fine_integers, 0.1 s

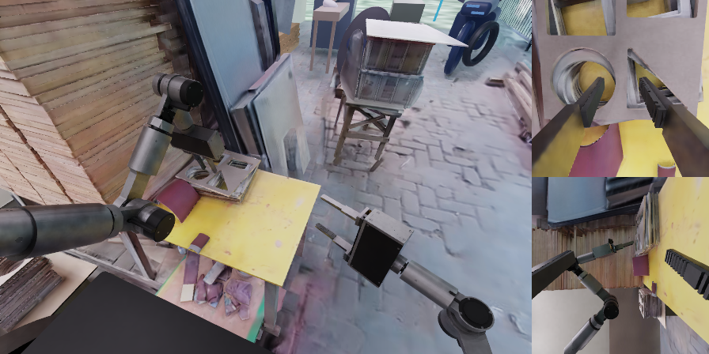R 556 52 140, 40 92 0, 0 0 -100, 92. L 650 436 95, 30 -1 -95, -6 -100 0, 36. Base. Head 23 40. Camera 136 22 590, 71 30 -64, 39 -92 0
55593,5235,14013,-15494,3221,-3268,9200,65027,43612,9487,30985,-880,4720,3632,0,0,0,3982,6980

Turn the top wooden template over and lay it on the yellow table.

55600,5217,13987,-15496,3222,-3265,9200,65030,43589,9151,30991,-881,4719,3482,0,0,0,3970,6976
